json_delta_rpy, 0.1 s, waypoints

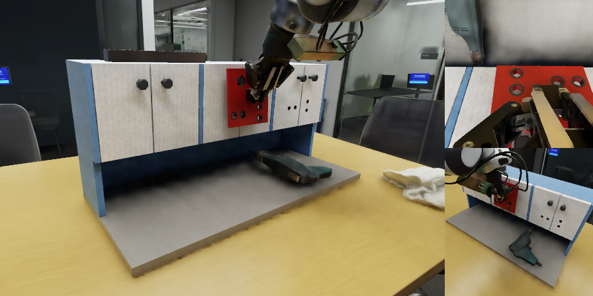R 608 146 264, 44 8 -89, -16 99 1, 21. Camera 43 545 360, 83 -46 -31, -47 -88 3

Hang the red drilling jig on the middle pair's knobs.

{"arm": {"position": {"x": 13.5, "y": 1.7, "z": -1.7}, "rotation": {"roll": 0.5, "pitch": -3.8, "yaw": 0.0}, "grip": 0.00}}
